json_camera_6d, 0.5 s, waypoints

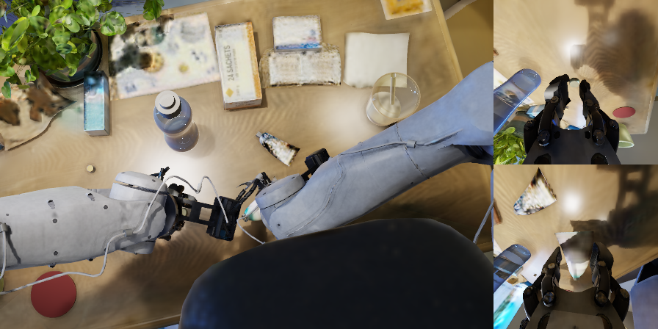R 48 70 1009, -7 -2 100, 50 86 5, 56. L -122 88 963, 14 9 99, -23 97 -6, 17. Camera 1059, 0 -16 -99
{"right": {"position": [0.048, 0.070, 1.009], "rotation": [0.862, -0.505, 0.046, 0.502, 0.863, 0.052], "gripper": 0.056}, "left": {"position": [-0.122, 0.088, 0.963], "rotation": [0.964, 0.215, -0.154, -0.226, 0.972, -0.059], "gripper": 0.017}}

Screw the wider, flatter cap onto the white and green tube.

{"right": {"position": [0.063, 0.052, 0.998], "rotation": [0.903, -0.362, 0.232, 0.348, 0.932, 0.098], "gripper": 0.045}, "left": {"position": [-0.073, 0.065, 0.930], "rotation": [0.974, -0.002, -0.227, -0.006, 0.999, -0.034], "gripper": 0.003}}
